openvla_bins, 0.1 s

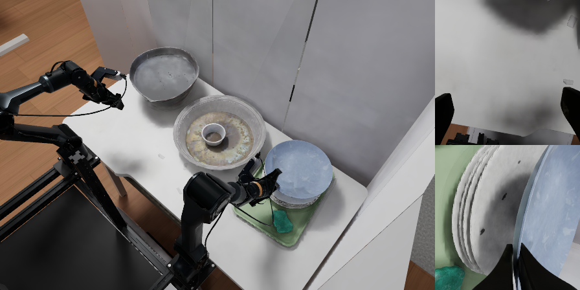R 203 142 1215, 62 -3 78, 50 -75 -43, 4. L -402 -157 1289, 24 32 92, 90 27 -33, 99. Camera 1198, 0 -55 -83

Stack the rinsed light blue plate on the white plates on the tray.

128 130 131 128 128 129 0 128 128 128 128 128 128 255
